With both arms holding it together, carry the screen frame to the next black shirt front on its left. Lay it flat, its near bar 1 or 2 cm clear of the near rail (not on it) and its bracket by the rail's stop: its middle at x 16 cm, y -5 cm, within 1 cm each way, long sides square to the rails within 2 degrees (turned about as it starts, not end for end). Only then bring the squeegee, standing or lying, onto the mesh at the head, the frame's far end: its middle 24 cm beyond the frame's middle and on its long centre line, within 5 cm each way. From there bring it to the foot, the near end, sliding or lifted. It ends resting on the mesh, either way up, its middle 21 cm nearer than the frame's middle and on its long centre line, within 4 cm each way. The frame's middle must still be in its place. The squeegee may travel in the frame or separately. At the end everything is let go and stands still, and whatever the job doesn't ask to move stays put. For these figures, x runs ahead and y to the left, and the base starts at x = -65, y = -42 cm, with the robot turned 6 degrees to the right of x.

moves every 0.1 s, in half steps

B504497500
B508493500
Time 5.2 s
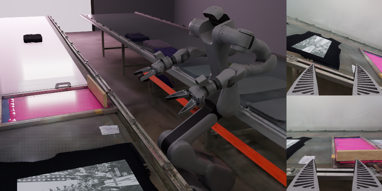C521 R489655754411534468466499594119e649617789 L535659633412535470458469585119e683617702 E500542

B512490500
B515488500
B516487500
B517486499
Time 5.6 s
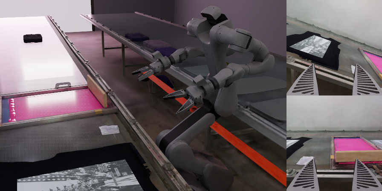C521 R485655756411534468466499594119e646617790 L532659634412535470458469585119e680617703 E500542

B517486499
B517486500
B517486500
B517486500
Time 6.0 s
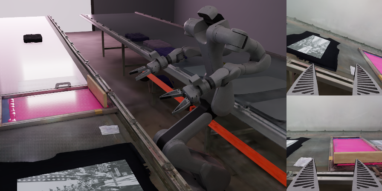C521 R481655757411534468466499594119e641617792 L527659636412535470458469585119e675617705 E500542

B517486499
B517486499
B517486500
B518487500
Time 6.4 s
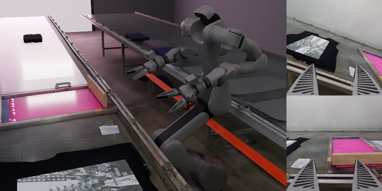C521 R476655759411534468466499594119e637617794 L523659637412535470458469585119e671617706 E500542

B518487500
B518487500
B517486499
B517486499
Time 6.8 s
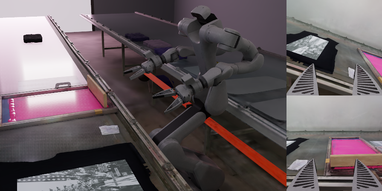C521 R472655760411534468466499594119e632617795 L518659639412535470458469585119e666617708 E500542

B517486500
B517486500
B517486499
B517486499
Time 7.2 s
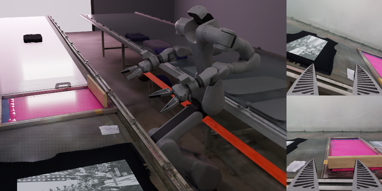C521 R467655762411534468466499594119e628617797 L513659641411535470458469585119e662617709 E500542

B517486499
B517486500
B517486500
B517486500
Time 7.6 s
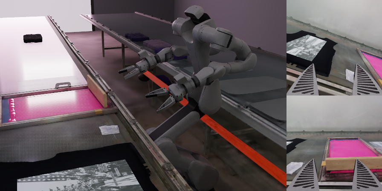C521 R462655764411534468466499594119e623617798 L509659642411535470458469585119e657617711 E500542

B518486499
B518486499
B518486499
B517486500
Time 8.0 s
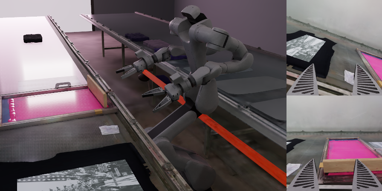C521 R458655766411534468466499594119e619617800 L504659644411535470459469586119e652617713 E500542

B517486500
B517487499
B517487499
B517487500
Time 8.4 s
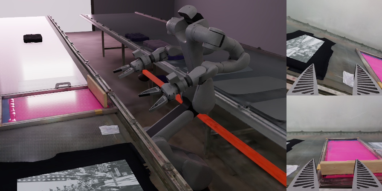C521 R453655767411534468466499594119e614617801 L499659646411535470459469586119e648617714 E500542

B517486500
B517486499
B517486499
B517486500
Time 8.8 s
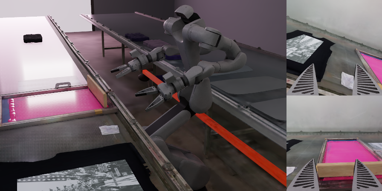C521 R449655769411534468466499594119e610617803 L495659647411535470459469586119e643617716 E500542

B518486500
B518486499
B518486499
B517486499
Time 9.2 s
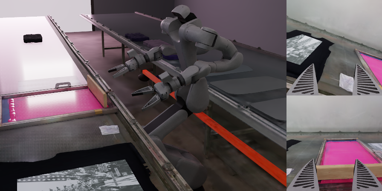C521 R444655771411534469466499594119e605617805 L490659649411535470459469586119e639617717 E500542

B517486499
B517486500
B517486500
B517486499
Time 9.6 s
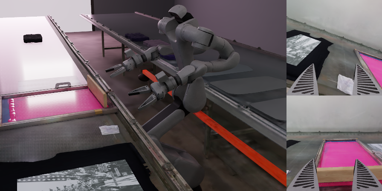C521 R440655772411534469466499594119e601617806 L486659651411535470459469586119e634617719 E500542

B517486499
B517486500
B517486500
B518487500
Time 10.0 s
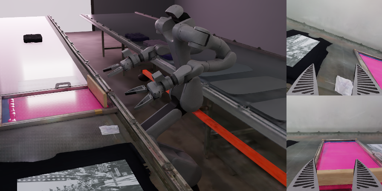C521 R435655774411534469467499594119e596617808 L481659652411535470459469586119e630617720 E500542

B518487499
B518487499
B517486499
B517486500
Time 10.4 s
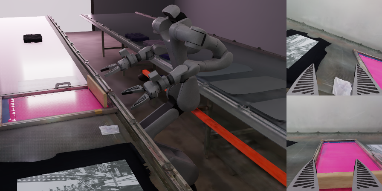C521 R431655776411534469467499594119e592617809 L476659654411535470459469586119e625617722 E500542

B517486500
B517486499
B517486499
B517486499
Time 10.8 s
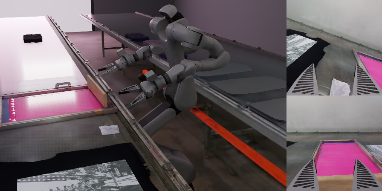C521 R426655778411534469467499594119e587617811 L472659656411535470459469586119e620617723 E500542

B517486500
B517486500
B517486500
B517486499
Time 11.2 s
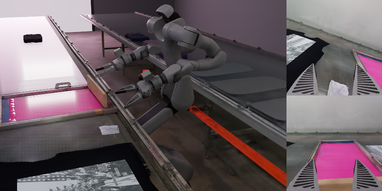C521 R422655779411534469467499594119e583617813 L467659657411535470459469586119e616617725 E500542

B518486499
B518486499
B518486500
B517486500
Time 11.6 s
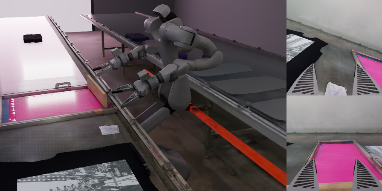C521 R417655781411534469467499594119e578617814 L462659659411535471459469586119e611617726 E500542

B517487499
B517487499
B517487500
B517486500
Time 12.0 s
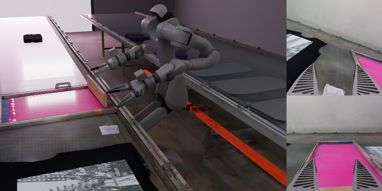C521 R412655783411534469467499594119e574617816 L458659661411535471459469586119e607617728 E500542

B517486499
B517486499
B517486499
B518486499
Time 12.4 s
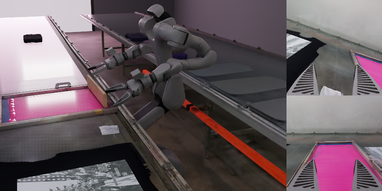C521 R408655784411534469467499594119e569617817 L453659662411535471459469586119e602617729 E500542

B518486500
B518486500
B517486500
B517486499
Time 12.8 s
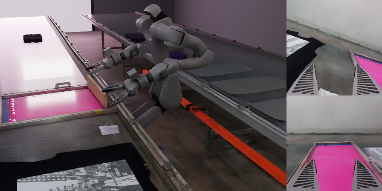C521 R403655786411534469467499594119e564617819 L448659664411535471459469586119e597617731 E500542

B517486499
B517486500
B517487500
B517487499
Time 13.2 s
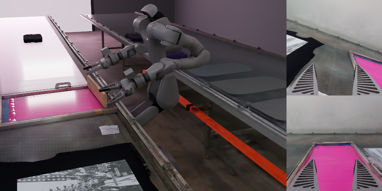C521 R399655788411534469467499594119e560617820 L444659666411535471459469586119e593617733 E500542

B517487499
B517486500
B517486500
B518486499
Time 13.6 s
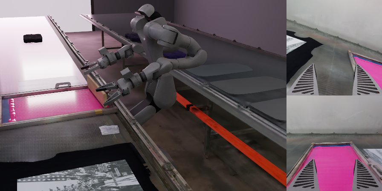C521 R394655790411534469467499594119e556617822 L439659667411535471460469586119e588617734 E500542

B518486499
B518486499
B514489500
B510492500
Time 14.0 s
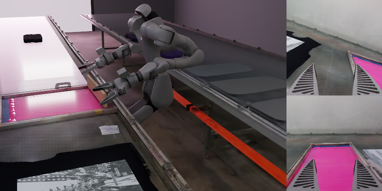C521 R390655791411534469467499595119e551617823 L435659669411535471460469586119e584617736 E500542

B506496500
hold
hold
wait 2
R496500499501496498500 L492502499499504497500
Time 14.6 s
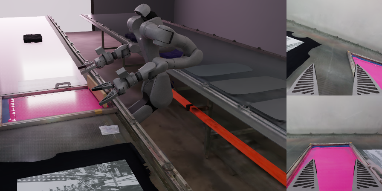C521 R389656792411534469467499594119e549618824 L434660669411536471460469586119e583619734 E500542

R492502497504492495500 L486502497496508492500
R483498494505486491500 L469500497494516487500e484568414
R476496489508482488500 L457500495493522485500e462596382
R469494485508478488493 L443500499490530481500
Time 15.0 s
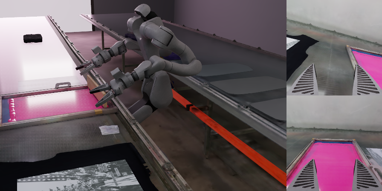C521 R386658792418544463457497590117e538631829 L429663668413545480467476591119e577632718 E500542

R466492482508476488493 L440498495488530481500
R466490483510476489493e326600565 L437492492487530483496
R464488483510474489500e312572575 L438494490488530481500
R464494487513474488495 L443500482487528478495e440436247
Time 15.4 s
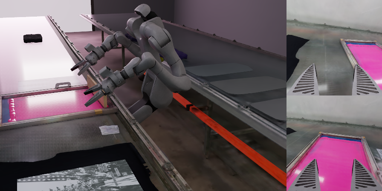C521 R381658789431555453442497581108e507648842 L418663669416554495483484597115e559644688 E500542

R465494492513474488500 L444508478485532471500e424400243
R469494493514472486494 L439510470482534466500e392376249
R471500503518472485495e367412627 L434508466479534465500e370354275
R480502503522468487493e388400604 L436506464478526467495e369340319
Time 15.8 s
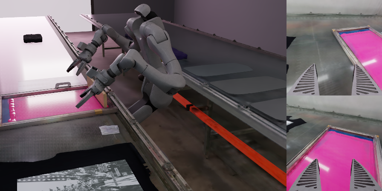C521 R376659787448566446427498568100e479639863 L409668671429570509503490599112e543627652 E500542

R484500503520468490500 L440502466480518472495e380340372
R501504498519468490493 L447500477486510480500
R509508503518468492495e454392556 L450496491489504483500
R522512504518466492492e470396547 L454498509493498485495e398410465
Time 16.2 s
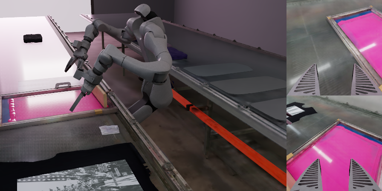C521 R376658787466575444413496549090e466620875 L402675674445583510511495599107e520604635 E500542

R535522502520466492494 L449490511494494487495e397438478
R545520504519466494491 L453486519493486489500
R554516504518466496494 L454492539497484490500
R560520505518466496491 L459496549498482493495
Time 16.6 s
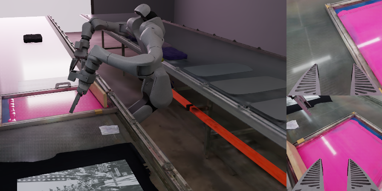C521 R385661788481583448404495526078e462608879 L399681682457590506503495600102e500593633 E500542

R565520502516464497494 L457492544498476493495e390362505
R542514500509478499500 L463480527499480497500e416386508
R542514502510480497493 L461486533498478495500e399378526
R551514506513472498493 L456490546498476493500e381382547
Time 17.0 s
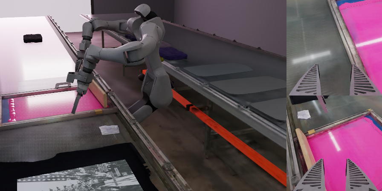C521 R395664788492588453400495507068e462604880 L399686691465594502491495599099e484577635 E500542

R538512501509478499500 L455480531496484499500e413410541
R540514502510478497495 L450478533496486501494e420434550
R551516506515470499495 L470508555499482491494
R538512501511480500500 L479506541499490496500
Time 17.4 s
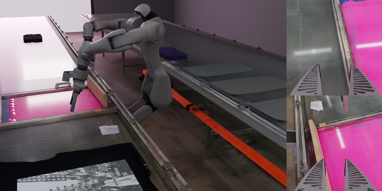C521 R403667789500591459401496490061e461601880 L393686699470595497479497598093e467565646 E500542

R538514501509480499494 L484510539500492494500
R541516504511476500494 L493522542500486487500e441478559
R540516501509478499500 L490518541499488491500e444476561
R532514501509482499494 L485510537499492496493
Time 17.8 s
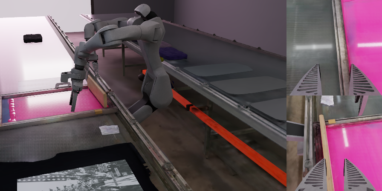C521 R411669789506594465403497476054e460600880 L392690707477597495471498596091e457562655 E500542

R529512502507484498494 L489510530499492496493
R527512503507486498500 L495512526500492494500e470486542
R522510504504488499500 L498512523502494494500e474478542
R518508502504490499500 L490502517501496498500
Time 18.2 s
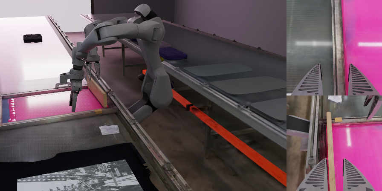C521 R415671790509595470405499468049e458599880 L391692712481598494466499594086e451560663 E500542

R515508501503494499500e496484501 L492500512
R512508502503494499500e496482501 L497504509501498498500
R523512502504494495500 L500506511501496498500e488486528
R517508500503494497500 L502508511499496497500e485484529
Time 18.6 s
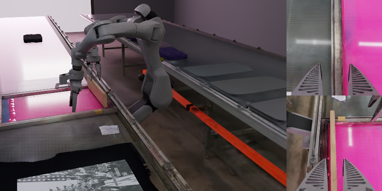C521 R417672790510595472407500464049e458596880 L391694713483598494464500593086e449559666 E500542

R513504500503494499500 L491500514498498499500
R513504500 L494502511
R506502500 L500502506
L503502503
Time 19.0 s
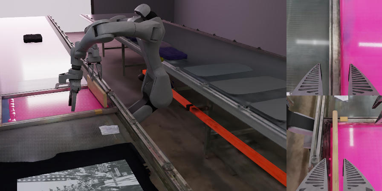C521 R418673790512596473407500462049e458596880 L390694715483598493464500593086e448558669 E500542

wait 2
R499518502
R500532500
R501544498502500501493
R500548500502498501493
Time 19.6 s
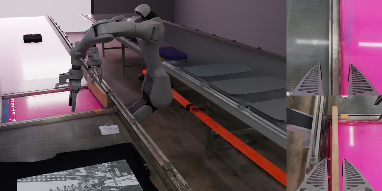C521 R418679790511596473407500462044e458596880 L390694715483598493464500593086e448558669 E500542

R500548500500498500491
R498546499500500500494
R492532497
R485518495501500498500
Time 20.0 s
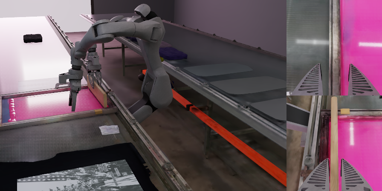C521 R417687790512596474407501462037e457597879 L390694715483598493464500593086e448558669 E500542

R484514492501500496500
R475508487501500496500
R456498480500500500516
R448498479500500500516e452532479
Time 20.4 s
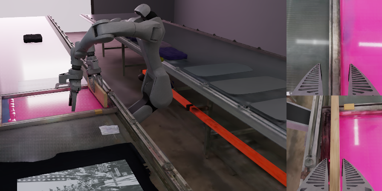C521 R419693790519595477408509462047e452602877 L390694715483598493464500593086e448558669 E500542

R444500478501500498519e447534475
R438504478501500498513e449548469
R434504476501500496516e449564458
R434504470502500494512e445556453
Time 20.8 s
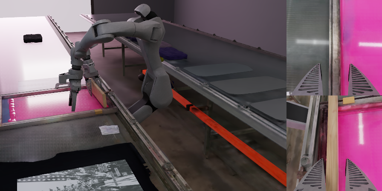C521 R416699790527594480409518462069e445610872 L390694715483598493464500593086e448558669 E500542

R436498464501502496515e435524456
R435492468501502496511
R439486476500502500507
R441476475
